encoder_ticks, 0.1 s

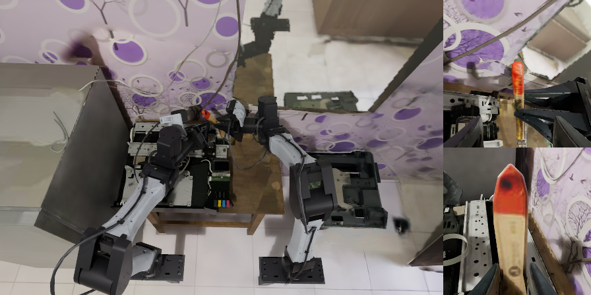R joints 13 112 78 5 -60 -29, 447 24 208, 23 94 -25, 97 -22 5, 22. L joints -16 75 47 10 9 -35, 399 84 253, 86 -42 -30, -18 -78 59, 53. Camera -88 22 994, 49 -1 -87, 2 -100 2
2196,3321,2930,2102,1369,1715,22,1862,2897,2583,2161,2155,1647,53

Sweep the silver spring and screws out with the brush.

2198,3333,2973,2104,1325,1702,0,1857,2905,2600,2172,2152,1640,52
